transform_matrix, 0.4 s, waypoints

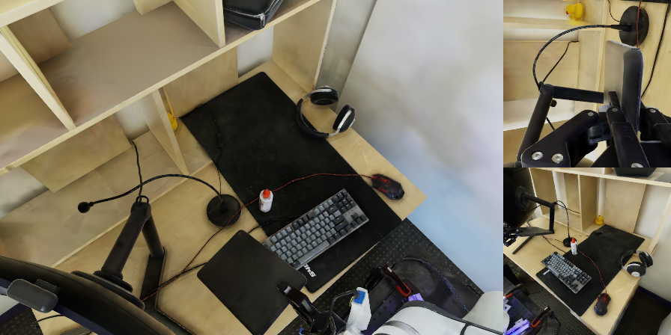R 360 203 255, 92 2 -40, -40 -5 -92, 15. Camera 327 341 1101, 34 -30 -89, -65 -76 1
matrix: 0.038 -0.398 0.917 0.360 -0.998 -0.052 0.019 0.203 0.040 -0.916 -0.399 0.255; gripper: 0.015

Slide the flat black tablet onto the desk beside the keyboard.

matrix: 0.051 -0.394 0.918 0.356 -0.998 -0.053 0.033 0.229 0.035 -0.917 -0.396 0.156; gripper: 0.000
